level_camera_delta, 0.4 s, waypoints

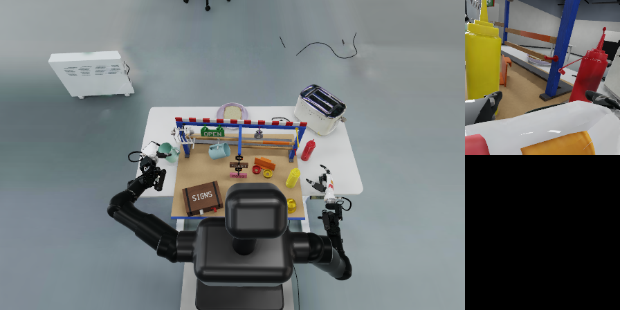R 428 1197 601, -71 -4 71, 70 -18 69, 95, tips -47 91 189, -47 207 191, -51 123 149, -71 125 142, -93 128 136. L -355 1166 713, 62 61 50, -70 15 69, 80, tips -1 115 174, -2 215 180, 17 140 131, 32 150 122, 53 158 115. Camera 1299, 0 86 51, 100 0 0

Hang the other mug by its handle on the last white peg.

L562494457506489446454i500500500
